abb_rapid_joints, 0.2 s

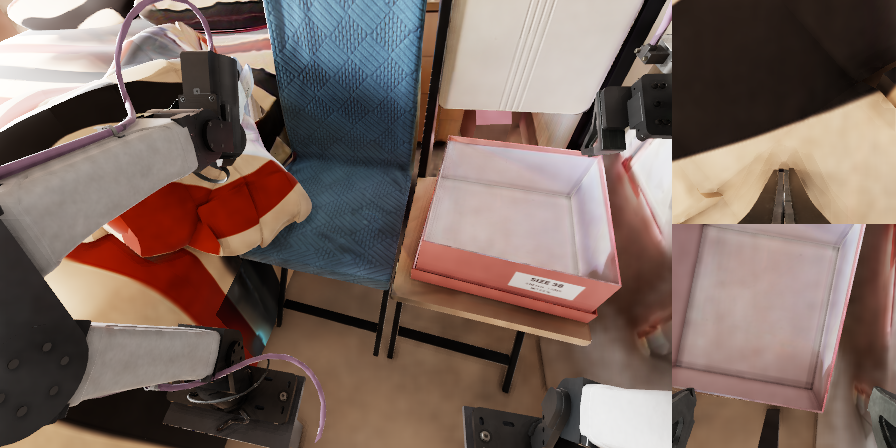R joints -12 75 90 -78 -6 -11, 282 -274 305, 46 0 -89, 1 -100 0, 90. L joints 2 70 52 -20 -50 23, 321 371 266, 49 78 -39, 35 -58 -74, 0. Camera -82 -5 559, 63 19 -76, 18 -98 -10
T_ROB_R: MoveAbsJ [-12.3,75.4,90.3,-77.9,-5.6,-11.2], vmax, fine, tool0;
T_ROB_R: g_MoveTo 89.6;
T_ROB_L: MoveAbsJ [2.0,69.5,52.3,-19.5,-49.9,23.3], vmax, fine, tool0;
T_ROB_L: g_MoveTo 0.0;

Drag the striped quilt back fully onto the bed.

T_ROB_L: MoveAbsJ [14.7,73.3,53.2,-9.8,-49.3,32.1], vmax, fine, tool0;
